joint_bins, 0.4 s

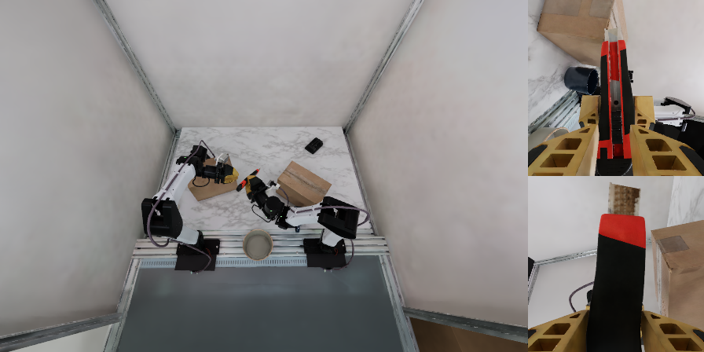R joints 69 94 36 63 34 101, 247 59 229, 83 56 8, -7 23 -97, 37. L joints -5 87 67 -58 74 -16, 261 115 242, -4 -97 -26, 6 -26 96, 22. Camera -157 1 984, 49 -1 -87, -1 -100 1

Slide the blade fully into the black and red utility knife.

128 128 128 128 128 128 0 127 129 127 128 130 130 62
